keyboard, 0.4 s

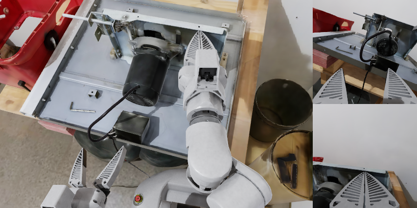R 66 473 411, 5 18 98, 100 1 -5, 0. L -207 643 171, 16 33 93, 96 -29 -6, 119. Camera 827, -8 90 44, 100 9 0

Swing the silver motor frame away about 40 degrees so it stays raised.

R> d2 w5 L> x1
